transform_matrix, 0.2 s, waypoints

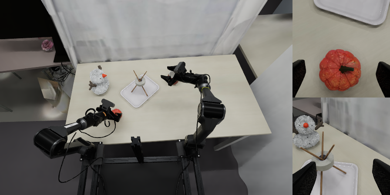R 410 -178 260, 56 78 -29, 81 -59 -2, 75. L 232 167 97, 54 -30 -78, -48 -88 0, 99. Camera -187 -41 1041, 48 -1 -88, -4 -100 -1
right matrix: 0.184 0.810 0.556 0.410 0.225 -0.586 0.779 -0.178 0.957 -0.019 -0.290 0.260; gripper: 0.075
left matrix: 0.688 -0.481 0.544 0.232 -0.375 -0.877 -0.300 0.167 0.621 0.003 -0.784 0.097; gripper: 0.099

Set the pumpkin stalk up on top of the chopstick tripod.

right matrix: 0.185 0.810 0.556 0.410 0.225 -0.586 0.779 -0.178 0.957 -0.019 -0.290 0.260; gripper: 0.076
left matrix: 0.667 -0.480 0.570 0.240 -0.364 -0.877 -0.313 0.164 0.650 0.002 -0.760 0.060; gripper: 0.100
